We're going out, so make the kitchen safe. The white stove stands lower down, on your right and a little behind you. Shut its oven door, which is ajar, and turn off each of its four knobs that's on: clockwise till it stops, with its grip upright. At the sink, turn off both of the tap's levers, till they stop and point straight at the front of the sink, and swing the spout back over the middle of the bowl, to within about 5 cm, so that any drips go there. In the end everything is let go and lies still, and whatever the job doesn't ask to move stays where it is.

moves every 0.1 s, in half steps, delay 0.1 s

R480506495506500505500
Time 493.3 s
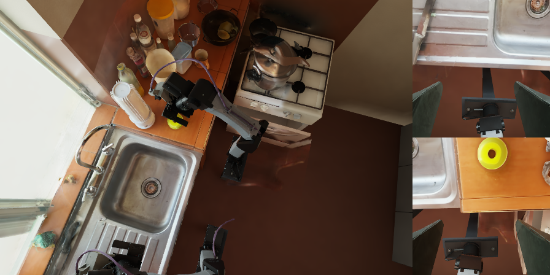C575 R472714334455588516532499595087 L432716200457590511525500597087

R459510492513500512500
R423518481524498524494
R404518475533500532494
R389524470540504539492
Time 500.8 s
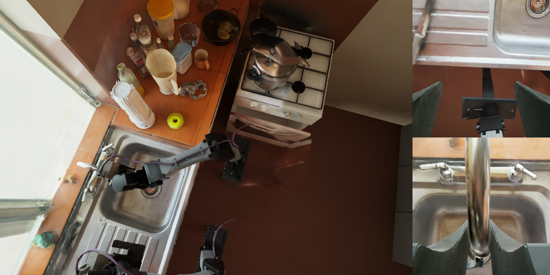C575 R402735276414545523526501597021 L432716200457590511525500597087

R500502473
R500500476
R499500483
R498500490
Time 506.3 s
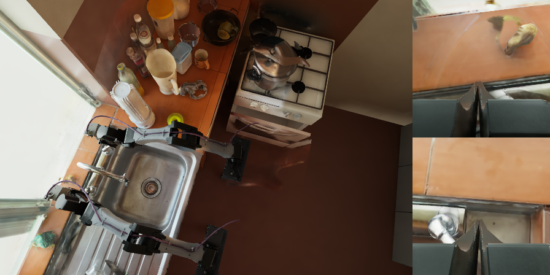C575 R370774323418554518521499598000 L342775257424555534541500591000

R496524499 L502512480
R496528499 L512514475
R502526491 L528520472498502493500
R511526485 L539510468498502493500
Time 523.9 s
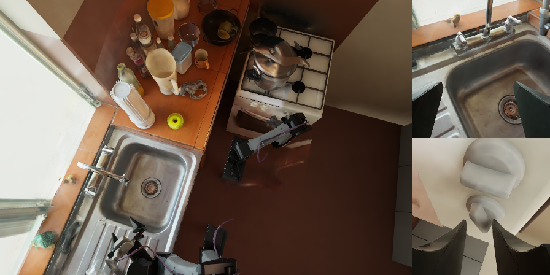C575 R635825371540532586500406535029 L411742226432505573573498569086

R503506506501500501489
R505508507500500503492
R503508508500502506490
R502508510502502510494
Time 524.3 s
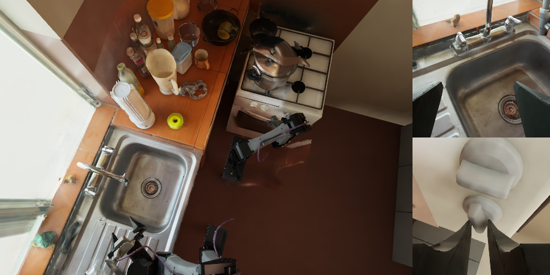C575 R636824372541530586498406534018 L411742226432505573573498569086

R500508508508506524495
R499506510516510536500
R499506510525516553500
R499504510530520565500
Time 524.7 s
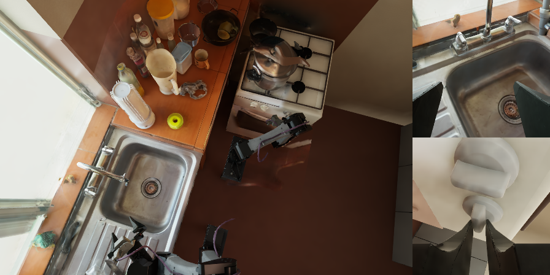C575 R636824372541529586507405529014 L411742226432505573573498569086

R499504510535520572500
R499502510536522576500
R498500511538522577500
R499500510538522577500
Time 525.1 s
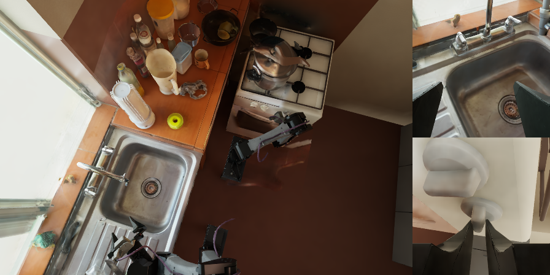C575 R637825372542527587537408511014 L411742226432505573573498569086

R499500510538520577500
R499498510538520577500
R499496510541518577500
R499492510542516576500
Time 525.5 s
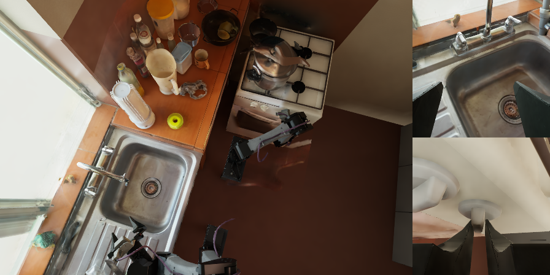C575 R637825372543526587566426489013 L411742226432505573573498569086

R496492510542514576500
R498490509541514574500
R498488509539512573500
R499486507539512570500
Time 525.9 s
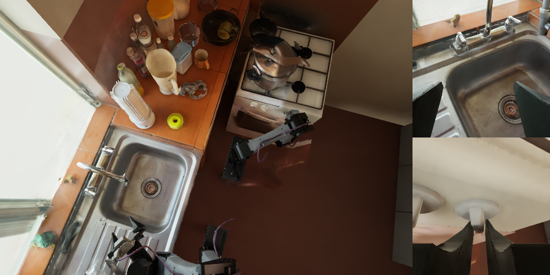C575 R637826373543524587585456470013 L411742226432505573573498569086

R499484507536510562500
R499482507532508554500
R500482508528506547500
R502482507528504544500
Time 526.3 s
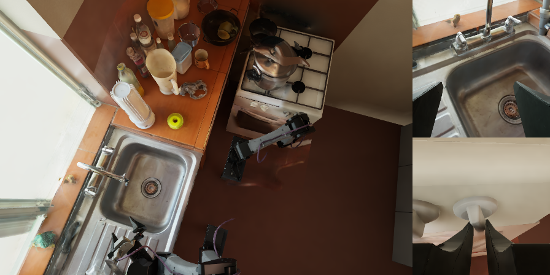C575 R637827372544523587590488458013 L411742226432505573573498569086

R503482508526504540500
R505480507524502536500
R505480507520500523500
R506480508513498512500
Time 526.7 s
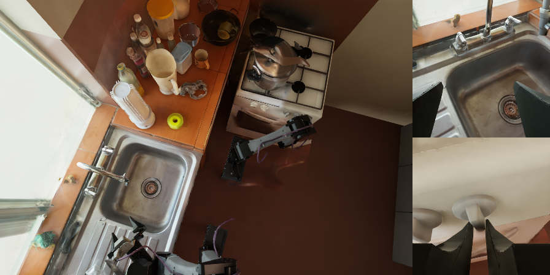C575 R637827372543523587588511454014 L411742226432505573573498569086

R506482508509498505500
R507480507506496500500
R507480507506496500500
R507480507506496497500
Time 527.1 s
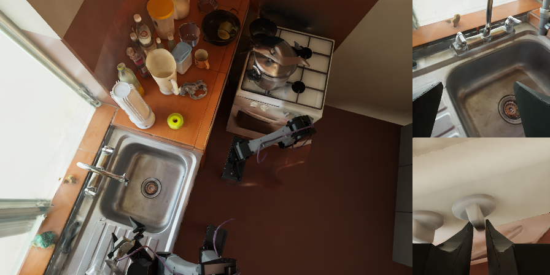C575 R637827372543523587587516453014 L411742226432505573573498569086

R507480507506496497500
R507482507504496496500
R507482507504496496500
R507482507503496494500
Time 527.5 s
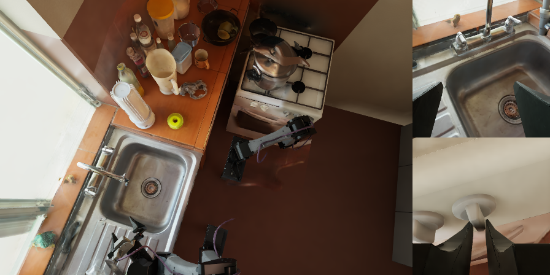C575 R636827372542523588587518453014 L411742226432505573573498569086

R507484507503496494500
R507484507503498494500
R507484507503498494500
R507484507503498494500
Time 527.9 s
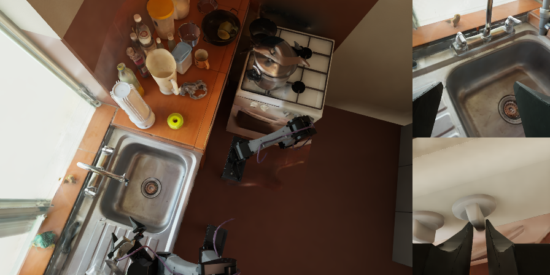C575 R636827372542523588587518454014 L411742226432505573573498569086

R505484507506500500495
R505484507510500507504
R503484506513502512490
R502482507516502518490
R502482507513502515490
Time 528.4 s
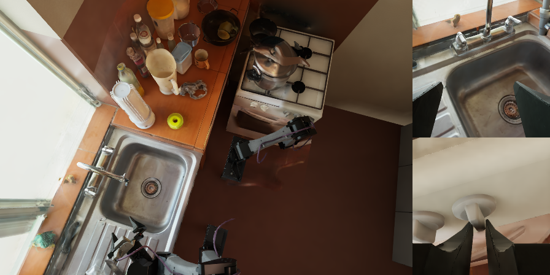C575 R636827372541522588587520454014 L411742226432505573573498569086

R502482507512502514490
R502484507511502512490
R502482507511502512490
R502482507511502512490
R502482507511502512490
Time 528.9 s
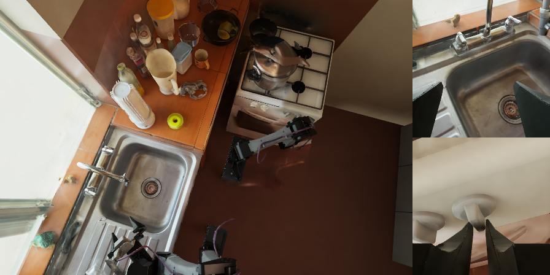C575 R636827372541521589586522454014 L411742226432505573573498569086

R502484507509502511490
R502484507509502508490
R502484507507500507490
R502484507506500503490
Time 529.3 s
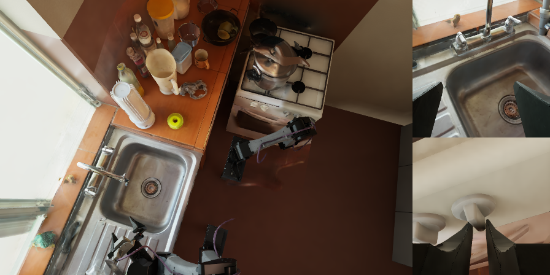C575 R637827372542521588585526454015 L411742226432505573573498569086

R502484507
R502486507
R502486507
R500486503503498494514
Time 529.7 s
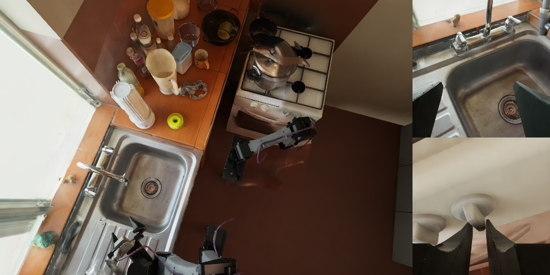C575 R637827372542521588584528453015 L411742226432505573573498569086

R500486500498496490506
R497490497493494483519
R500500500500500500512
R500500500500500500509
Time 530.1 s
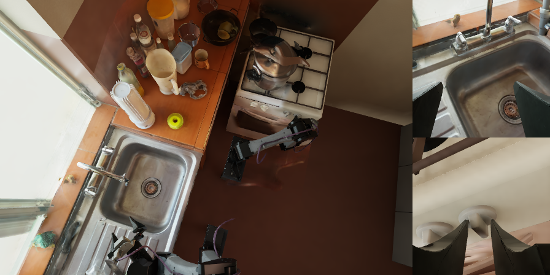C575 R637821372541513590584533457027 L411742226432505573573498569086

R495522493496504504500
R492540485489508501500
R495542485486510495500
R495544485484510491500
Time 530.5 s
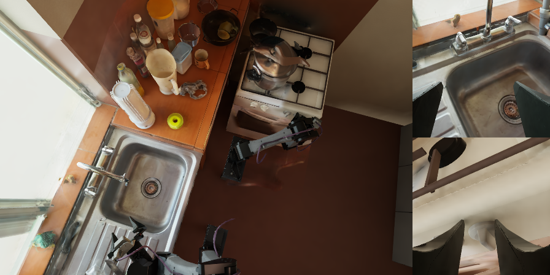C575 R638815374536508593585539464036 L411742226432505573573498569086

R495546485484510491500
R496546483482510490500
R487548472473512489500
R478550459460514488500
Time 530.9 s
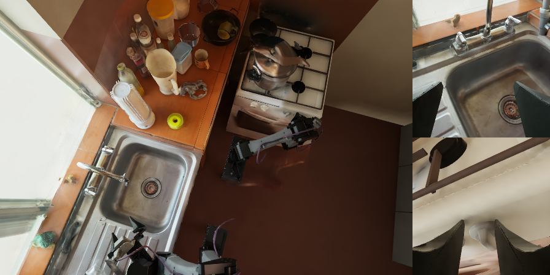C575 R638815374536508593585538463036 L411742226432505573573498569086

R467552441444514490500
R469548426434514484500
R435552447427498464500
R405560471425482446500
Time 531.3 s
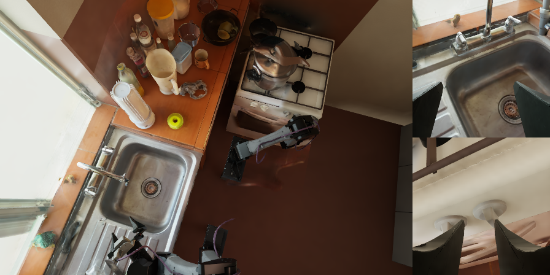C575 R632816369540526588584529453036 L411742226432505573573498569086

R372572495422468435500
R360578503419460429500
R363574500418458423500
R370568498418458421500
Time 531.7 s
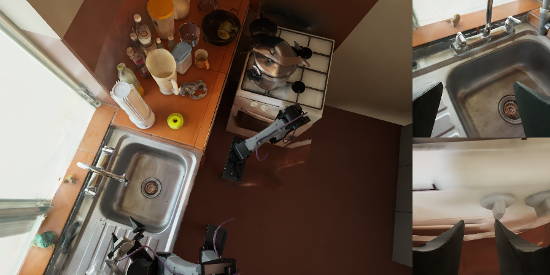C575 R613819375534538586593497465036 L411742226432505573573498569086

R381566489420462422500
R390568479420466425500
R422568461427478437500
R434570454434480451500
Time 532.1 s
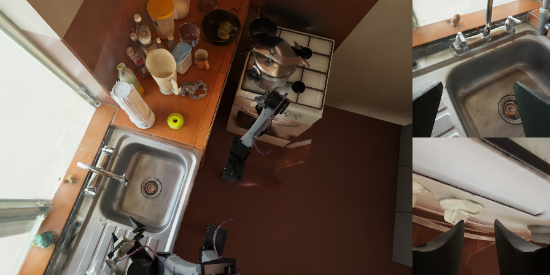C575 R591821385531547583588453494035 L411742226432505573573498569086

R437572451446480476500
R439574451454480494500
R439576451462478506500
R441576449464478510500
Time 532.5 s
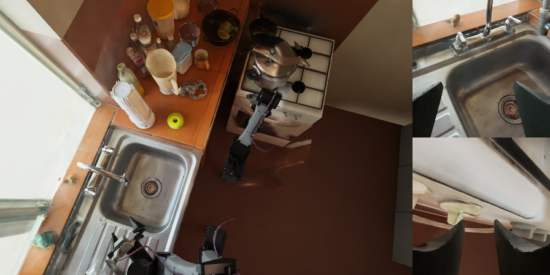C575 R590820385545549575573432500035 L411742226432505573573498569086

R441578449465478512500
R439578451465478512500
R439578451464478513500
R441578449464478513500
R440572432460470518500
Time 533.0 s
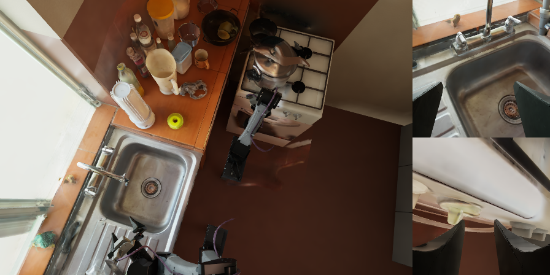C575 R590820385546549574573432500035 L411742226432505573573498569086

R439568412456462522500
R423568409453454525500
R426554417460456518500
R452536440472468507500
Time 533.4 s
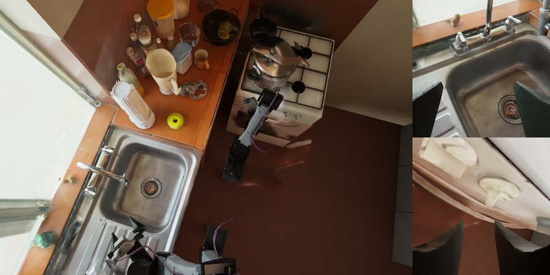C575 R583826379531561573580441516035 L411742226432505573573498569086

R469534448475478501500
R483534450476486500500
R490534448476490497500
R493534448476492497500
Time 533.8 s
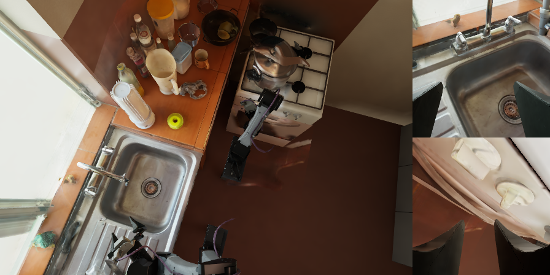C575 R578826378520564574580445525035 L411742226432505573573498569086

R494534446476494497500
R495528458480494495500
R494518471486494495500
R496514480490496496500
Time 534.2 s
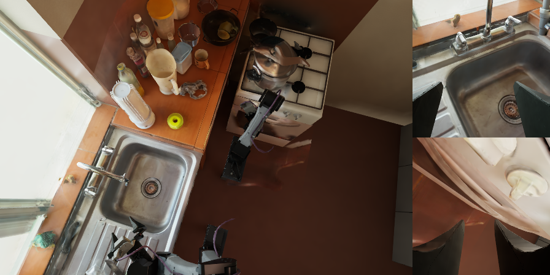C575 R577828374519568571579447530035 L411742226432505573573498569086

R499512486493498496500
R499510489
R499510489
R501506493
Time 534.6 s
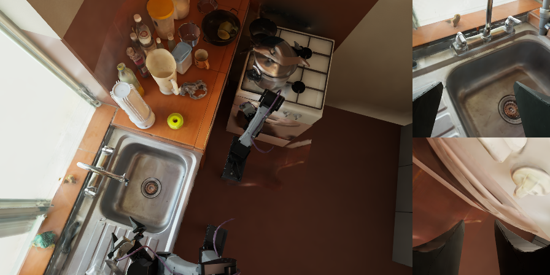C575 R577829373519570569577446534035 L411742226432505573573498569086

R501504496
hold
hold
hold
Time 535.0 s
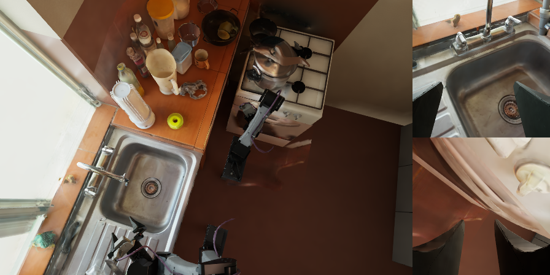C575 R577830372519571568577446534035 L411742226432505573573498569086

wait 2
R506490511506504500500
R512482519510508498500
R519472530517512496500
R523464537521514495500
R525464538521514495500
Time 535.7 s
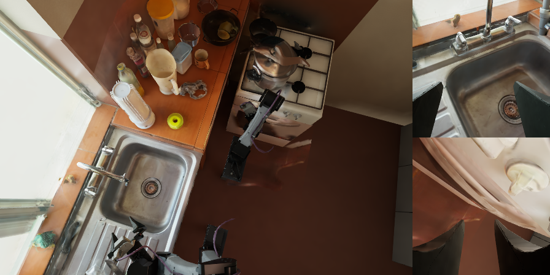C575 R579828374523567570577444529035 L411742226432505573573498569086

R523466540521514495500
R516472536517510496500
R507482528511506499500
R502488521507502501500
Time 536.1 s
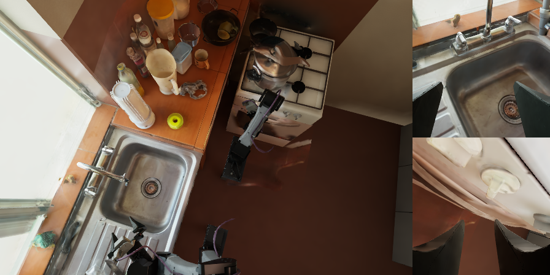C575 R582825376530562573577440519035 L411742226432505573573498569086

R501486523508500500500
R501486523507500498500
R501488523507500498500
R501488520506500500500
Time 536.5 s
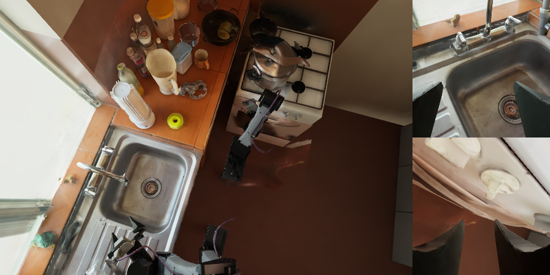C575 R582825377530561573578440519035 L411742226432505573573498569086

R502490513
R503490508
R502490507
R502492507
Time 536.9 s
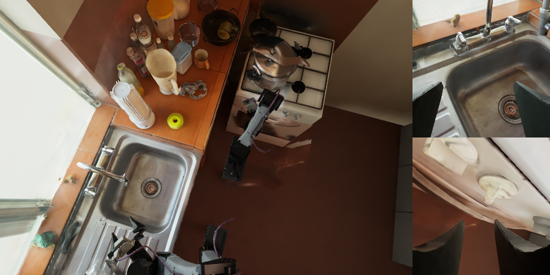C575 R582824378530560574578440517035 L411742226432505573573498569086

R502496504
hold
hold
hold
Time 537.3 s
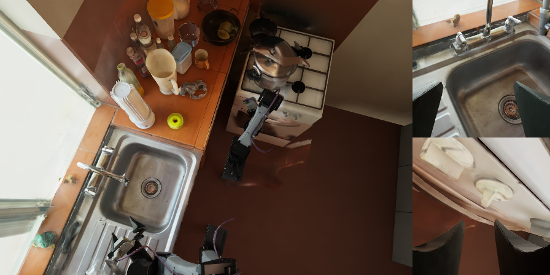C575 R582823379530559575578440517035 L411742226432505573573498569086

R503502511503500500500
R507504525506500500500
R507508534507502498500
R503514532506502500500
